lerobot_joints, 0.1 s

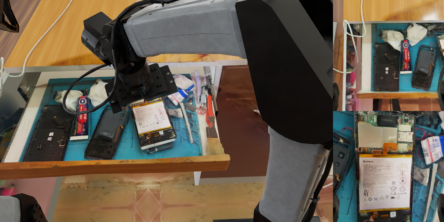R joints 46 103 76 -50 17 28, 296 21 101, 36 -5 -93, 26 -95 15, 98. L joints 14 78 99 -84 6 11, 278 270 319, 46 1 -89, 3 -100 0, 98. Camera -92 -30 545, 62 0 -79, -3 -100 -2
{"right_j1.pos": 46.4, "right_j2.pos": 103.2, "right_j3.pos": 75.9, "right_j4.pos": -49.7, "right_j5.pos": 16.9, "right_j6.pos": 27.8, "right_grip.pos": 100, "left_j1.pos": 13.7, "left_j2.pos": 78.0, "left_j3.pos": 98.7, "left_j4.pos": -84.0, "left_j5.pos": 5.7, "left_j6.pos": 10.8, "left_grip.pos": 100}

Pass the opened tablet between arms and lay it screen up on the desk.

{"right_j1.pos": 46.5, "right_j2.pos": 103.5, "right_j3.pos": 75.8, "right_j4.pos": -49.8, "right_j5.pos": 16.9, "right_j6.pos": 28.0, "right_grip.pos": 100, "left_j1.pos": 13.7, "left_j2.pos": 78.0, "left_j3.pos": 98.7, "left_j4.pos": -84.0, "left_j5.pos": 5.7, "left_j6.pos": 10.8, "left_grip.pos": 100}
